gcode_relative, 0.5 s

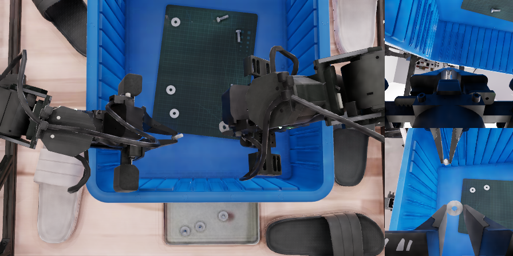R -77 -54 259, -15 61 -78, 98 2 -17, 20. L -94 44 235, -8 -90 -43, 98 0 -18, 10. Camera -118 -7 861, 6 2 -100, 0 -100 -2

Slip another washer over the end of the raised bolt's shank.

T1 G91 G1 X0.0 Y0.0 Z0.0 A0.0 B0.0 C0.0 S0.0
T2 G91 G1 X8.0 Y-35.9 Z-19.9 A0.0 B0.0 C0.0 S0.0
